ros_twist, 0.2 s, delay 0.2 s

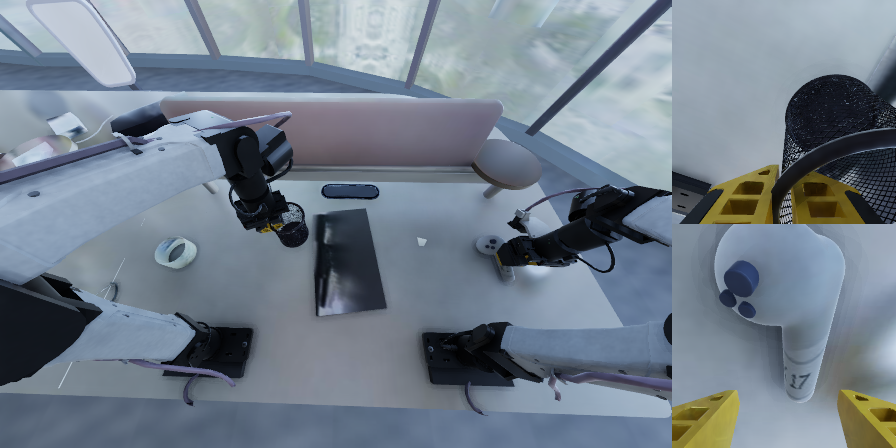R 209 -474 65, -3 1 -100, 1 -100 -1, 57. L 263 166 141, -5 3 -100, 42 -90 -5, 5. Camera 57 1 560, 45 1 -89, 2 -100 0

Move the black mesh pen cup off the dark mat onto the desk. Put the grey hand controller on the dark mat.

right_twist: {linear: {x: 0.001, y: -0.001, z: -0.064}, angular: {x: 0.02, y: 0.01, z: -0.01}}
right_gripper: {position: 0.058}
left_twist: {linear: {x: 0.072, y: 0.107, z: 0.013}, angular: {x: -0.02, y: -0.04, z: 0.15}}
left_gripper: {position: 0.000}
